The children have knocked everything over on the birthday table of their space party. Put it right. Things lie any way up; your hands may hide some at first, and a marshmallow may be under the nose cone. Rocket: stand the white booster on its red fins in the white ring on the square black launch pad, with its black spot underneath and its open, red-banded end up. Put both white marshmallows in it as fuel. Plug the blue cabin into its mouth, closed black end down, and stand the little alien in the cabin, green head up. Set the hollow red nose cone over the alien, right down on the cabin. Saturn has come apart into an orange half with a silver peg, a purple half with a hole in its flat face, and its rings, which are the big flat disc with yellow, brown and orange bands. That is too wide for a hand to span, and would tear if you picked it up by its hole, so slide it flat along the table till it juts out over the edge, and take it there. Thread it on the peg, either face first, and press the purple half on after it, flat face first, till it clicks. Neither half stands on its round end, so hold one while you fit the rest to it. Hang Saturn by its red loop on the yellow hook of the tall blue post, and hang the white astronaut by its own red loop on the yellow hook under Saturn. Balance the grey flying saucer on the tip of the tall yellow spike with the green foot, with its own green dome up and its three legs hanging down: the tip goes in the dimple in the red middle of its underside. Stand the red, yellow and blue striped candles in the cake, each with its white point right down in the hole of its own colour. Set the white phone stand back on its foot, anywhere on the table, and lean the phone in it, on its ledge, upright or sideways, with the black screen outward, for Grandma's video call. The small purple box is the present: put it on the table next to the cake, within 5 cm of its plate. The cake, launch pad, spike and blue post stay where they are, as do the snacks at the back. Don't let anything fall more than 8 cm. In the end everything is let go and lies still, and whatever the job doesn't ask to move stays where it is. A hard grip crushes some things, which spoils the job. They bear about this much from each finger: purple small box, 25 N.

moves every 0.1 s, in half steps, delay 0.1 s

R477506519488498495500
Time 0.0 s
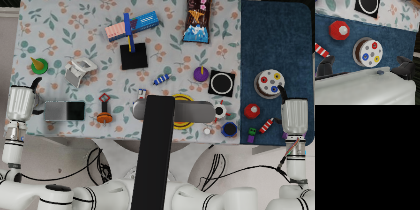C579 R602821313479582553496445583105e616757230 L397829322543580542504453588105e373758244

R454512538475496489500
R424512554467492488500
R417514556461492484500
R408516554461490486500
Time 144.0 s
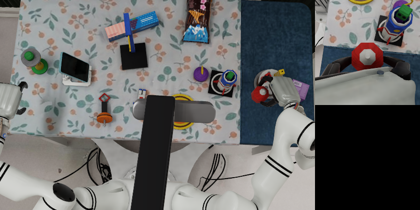C579 R587824323450587497494501600051e586730277 L388816316530593522511474596065e383728261

R407460568500492502490
R417474564500492500490
R436494547
R452508534500496500490
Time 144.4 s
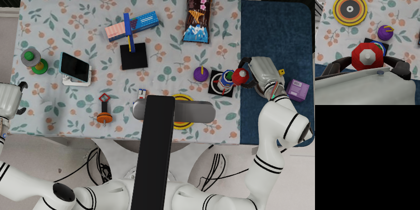C579 R569817336450587494488500599051e575722280 L388816316530593522511474596065e383728261

R477516517
R490516508
R500510502
R500504500
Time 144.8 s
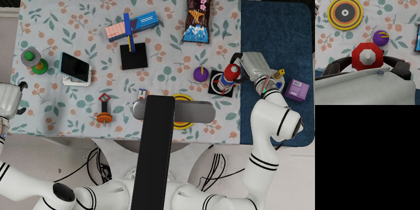C579 R565819339451587493487501599051e571723282 L388816316530593522511474596065e383728261

hold
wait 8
R500506498
R500512498
R500510498500498500490
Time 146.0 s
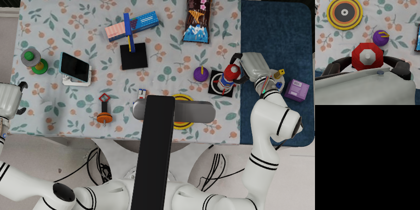C579 R565820339450587493487500599051e571724282 L388816316530593522511474596065e383728261

R500510500
R500512500
R500514500
R500512502
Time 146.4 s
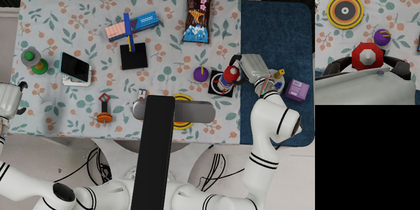C579 R565823339450587493486500599051e572727283 L388816316530593522511474596065e383728261

R500512502
R500512502
R500512502
R500512502
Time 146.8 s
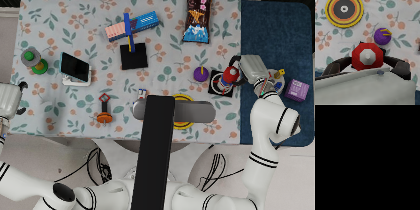C579 R565825339450587493486500599051e572729284 L388816316530593522511474596065e383728261

R500510500
R500508500
R500506502
R500504502
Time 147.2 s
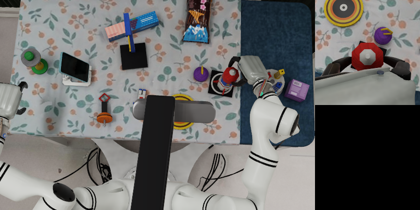C579 R565827339450587493486500599051e573731284 L388816316530593522511474596065e383728261

hold
hold
hold
R500500500500500500536 L522502501498514502500
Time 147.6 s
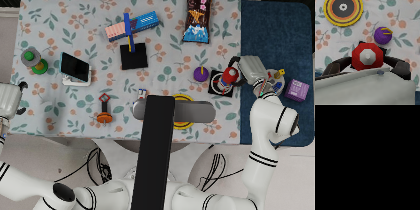C579 R565827339450587493486500599051e573731284 L388816316530593522511474596065e383728261

R500502500500500500536 L542502502496526506500
R506490502500500500529 L564506503492540508500
R514478501500500500507 L574510503490548510500
R524462503 L584516504490556510470
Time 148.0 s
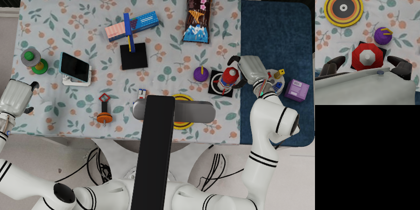C579 R566826339450586493486500599075e573730284 L400817316529595510536479591065e386727265

R528454505 L586522506490558510470
R524460505 L590530506491558512488
R518470503 L590534504491558512500
R510486500 L592538504490558510500
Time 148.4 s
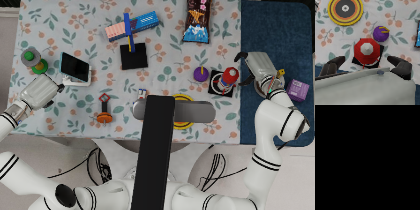C579 R569819340450586493486500599075e574725281 L415821318524597495567487573036e391726272

R504494500 L590544504491558512500
L592550504491560512500
L592552506490560510500
L588560504492556510500
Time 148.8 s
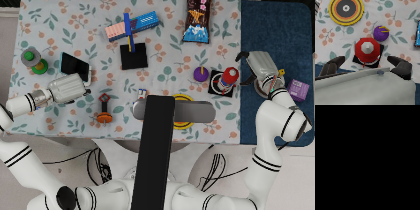C579 R570818340450586493486500599075e574724281 L433830318511597481591498542036e401732283

L584564500494552508500
L566562495494540506500
L552558494496530504500
L528544493496516502500
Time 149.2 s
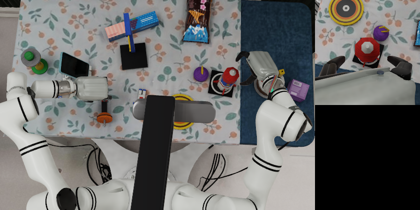C579 R570818340450586493486500599075e574724281 L448844319497597475599505509036e412744291

L516530493498508500500
L504514496
L504504496
hold
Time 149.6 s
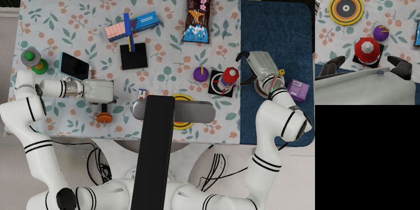C579 R570818340450586493486500599075e574724281 L449848318496596474600506506036e414749293

hold
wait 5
L500514498
L498526494498500498500
L498534490
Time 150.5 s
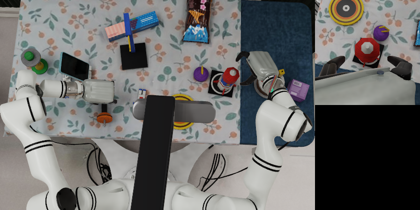C579 R570818340450586493486500599075e574724281 L450849318496596474600505506036e414750292

L499530488
L504524490
L502518496
L500514498
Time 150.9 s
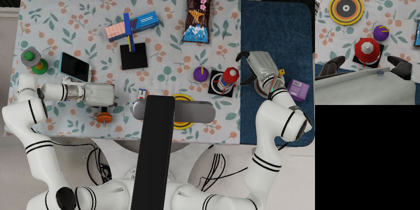C579 R570818340450586493486500599075e574724281 L450854316497596473600505505036e414756292

L500514496
L500516494
L500514496
L500512498
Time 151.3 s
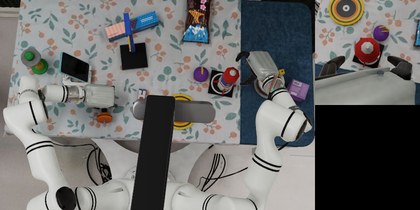C579 R570818340450586493486500599075e574724281 L449857315497596473600505506036e413758291

L500510498
L500506498500498498463
L500504500500498498463
L500502500500500500485
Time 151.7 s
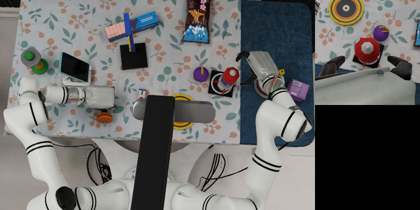C579 R570818340450586493486500599075e574723281 L449858315498596473600504506019e413760291

L502502500500500500485
L502502500500500500485
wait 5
R480482493498496496500 L500486498
R457462484496490494500 L502472498498498498490
R429458477494482490500 L510460500490492494490
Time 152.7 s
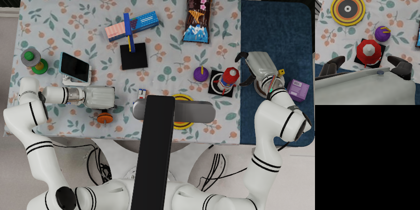C579 R568816339452587491484502599075e572721280 L450857314498596473600504506019e413759291

R416468470491480486500 L516456495484486493490
R404500464489478486496 L528460489477482487490
R402528463489478486500 L533464486469476483490
R408568464489478486500 L541470484463474480490
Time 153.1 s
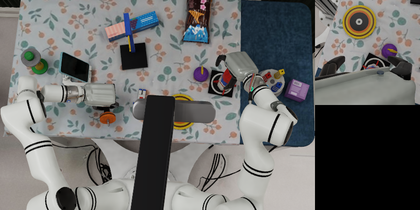C579 R551812333462590480471509595075e560712277 L453850313508591459598500518019e413755292

R410588468489480488500 L543474480459472478490
R424606470490484490500e450566540 L545476480459474478490
R433612473492486490500e456580538 L543476480459474478490
R449614478492490494500 L545476480459476476490
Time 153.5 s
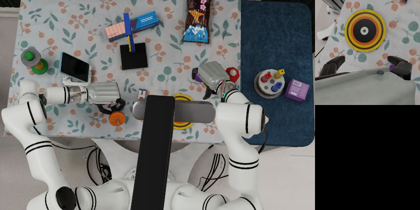C579 R534830327474592470459518589075e549721283 L462845308530572438592494538019e412758291

R457612482494492496500 L545476478457476476490
R471592487496496496500 L545478478457478474490
R477574489498496498500 L543476478457480474490
R490548496 L543478478457482474490
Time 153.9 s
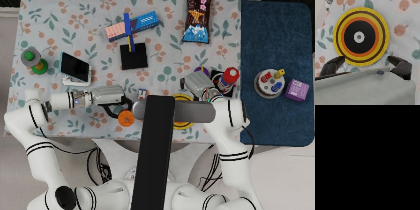C579 R527849324479592466455522587075e543736288 L471840304552543426583494555019e412764290

R496532496 L543476480457482474490
R498514500 L537480482463486476490
R498506498 L531482485467488480490
L522486489477492485490
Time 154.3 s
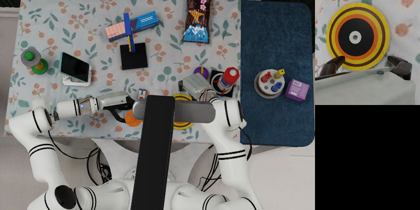C579 R527854324480592465455523586075e542742289 L479836300565511425576499565019e413772287

L516490493485496489490
L508492498494498494490
L502496500
L500496502
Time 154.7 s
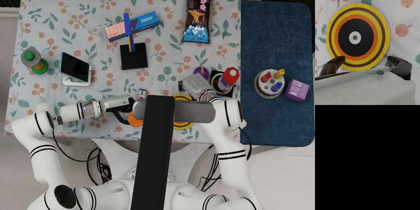C579 R526855324480592465455522586075e542742289 L482835298567500426574501567019e413775286

L498496502
L498496502
hold
hold
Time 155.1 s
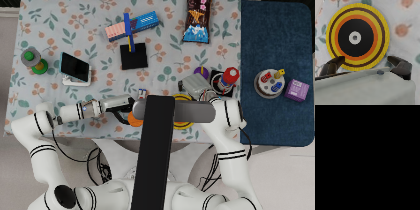C579 R526855324480592465454522586075e542743289 L482835298568500426574501568019e413774286

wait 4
R500506500
R500516500
R500520498
R500522498
R500516494
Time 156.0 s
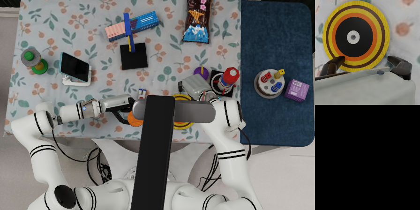C579 R526858324480592465454522586075e542745289 L482835299568500426574501568019e413774286

R500508490
R501502478
R501500470
R500500460
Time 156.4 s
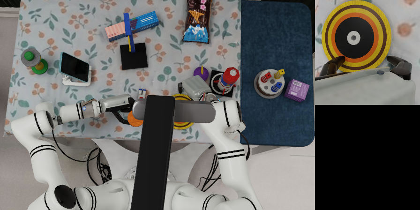C579 R526858322479592466455521587074e542747289 L482835299568500426574501568019e413774286

R498504456
R496508450
R495508446
R497504442
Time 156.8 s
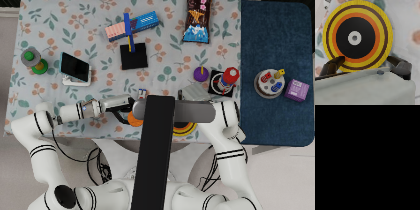C579 R526858315479592467455521587074e541748289 L482835299568500426574501568019e413774286

R499502444
R500506460
R498510468
R498508466
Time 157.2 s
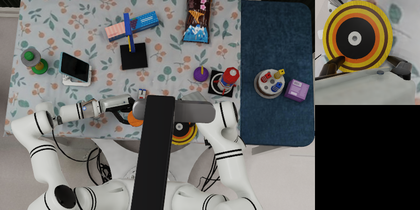C579 R526858308479592467455520587074e541750289 L482835299568500426574501568019e413774286

R498506462e508506502
R500504468494500498500e510500502
R500504464494500498500e510502502
R498506466494502500500
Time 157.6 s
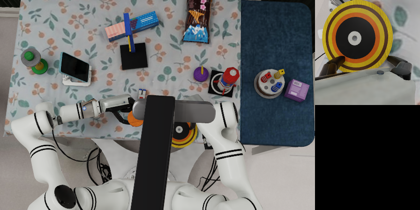C579 R526858304480592467455521587074e541751289 L482835299568500426574501568019e413774286

R499506474
R499506476
R501506476
R501506476
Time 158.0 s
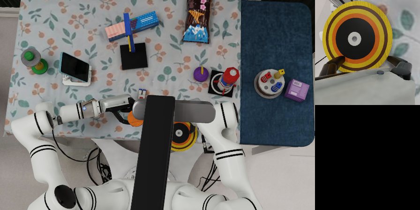C579 R525858301479592467455521587074e541752289 L482835299568500426574501568019e413774286

R501506480
R501506484
R501506486
R501506486
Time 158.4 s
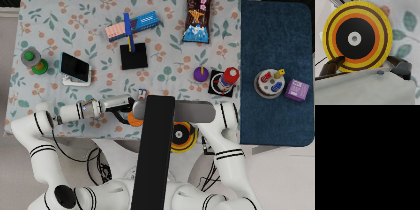C579 R525858300479592467455521587074e541753289 L482835299568500426574501568019e413774286

R500500500500500500500
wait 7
R500490502
R500480504
R510462508496506504500
R520448509494512506500
R540444508488522511500
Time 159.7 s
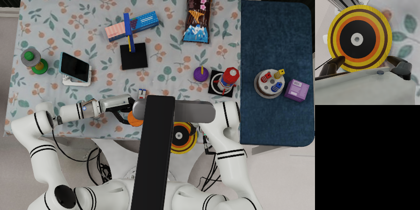C579 R526854299477591465457523587074e543747289 L482835299568500426574501568019e413774286

R548442504483530517500
R562452499475540519500
R564458495473544521500
R562464491471544521500
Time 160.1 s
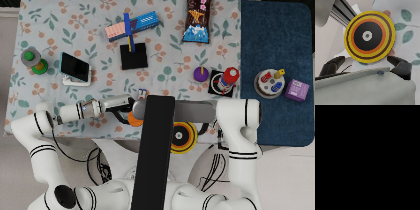C579 R536844298456580459475533591074e555735288 L482835299568500426574501568019e413774286

R553466485471544523500e585442468
R547472480473542521460e578452464
R541476478471544523460
R529480475471544523475
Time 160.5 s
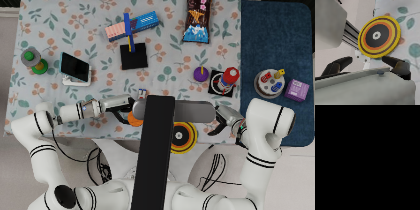C579 R545838294430561462497551586042e570725283 L482835299568500426574501568019e413774286

R525486471473542521494
R514494467471542523500
R510500465471544523500
R502506466471542523500
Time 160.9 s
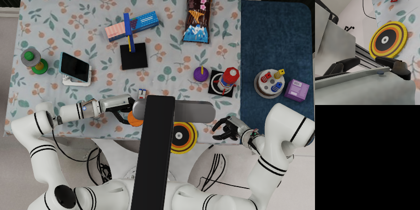C579 R549837287411539476512570570026e580722277 L482835299568500426574501568019e413774286

R496510466471544523500
R488518465471542523500
R482524465471544523500
R474530463469542525500
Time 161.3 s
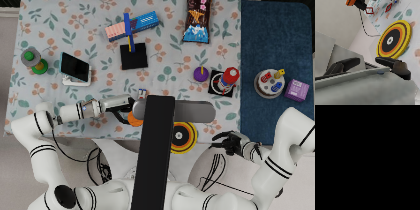C579 R548839280402521500518586548026e587728275 L482835299568500426574501568019e413774286

R472534465469544525500
R468544467471544523500
R465552470469544523500
R457558478471542523500e526592489
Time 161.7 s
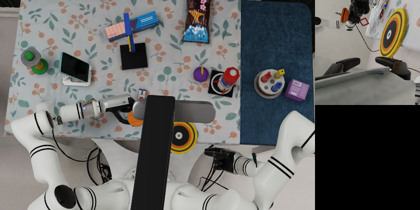C579 R542847272404507529513597522026e593741275 L482835299568500426574501568019e413774286

R453564484475538521500e517596485
R452556496479532517500
R452546502485524513500
R462526510492514506500
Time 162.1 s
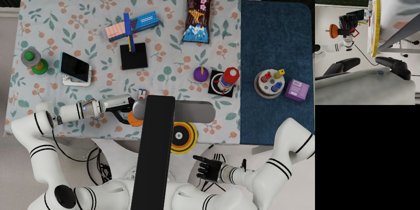C579 R531860269415501552502600502026e595758274 L482835299568500426574500568019e413774286

R474512511498506502500
R491504512
R498502508
R504500508
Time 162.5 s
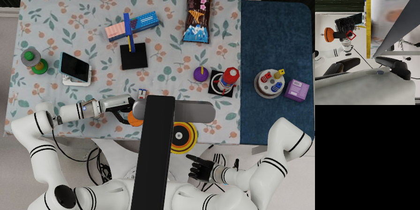C579 R527861270416500554500600500026e592763275 L482835299568500426574500568019e413774286

R502500506
R502500506
R502500508
R502500506
R502500504
hold
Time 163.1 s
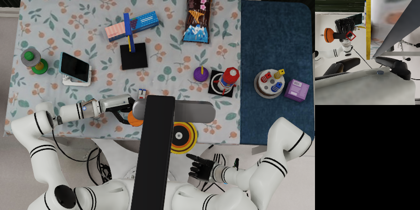C579 R528861270416500554501600501026e592763275 L482835299568500426574500568019e413774286

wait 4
R490500504
R478500509
R467498512500502502500
R468498509
R474498507
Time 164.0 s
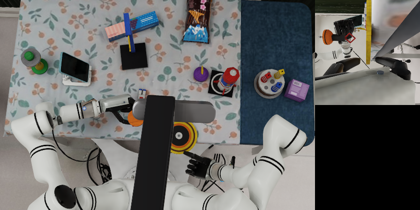C579 R524861273417500556501600501026e589763277 L482835299568500426574500568019e413774286

R482498505
R484500503
R484500503
R482500505
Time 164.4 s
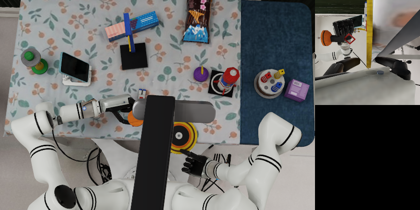C579 R521861275417500556501600501026e586763279 L482835299568500426574500568019e413774286

R486500505
R488500503
R490500500
R492500500498500500476
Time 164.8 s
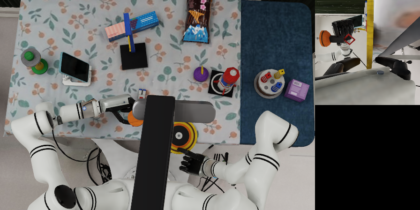C579 R519861276417500556501600501026e584763281 L482835299568500426574500568019e413774286

R496500498498500500476
R496500496
R498500494
R498500496
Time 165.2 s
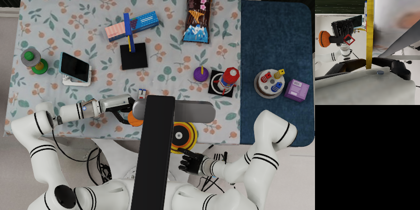C579 R518861276417500556501600501006e583763281 L482835299568500426574500568019e413774286

R498500496
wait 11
R508484496500498500498
R516468489
R533448484504490500498
R547436478506486502498
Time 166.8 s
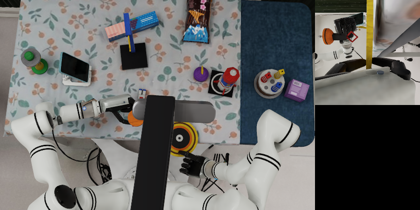C579 R520855273415500553500600500006e587757279 L482835299568500426574500568019e413774286

R551430480506482502498
R547428486504478502498
R530430503506478502498
R517436513508478502498e533410442
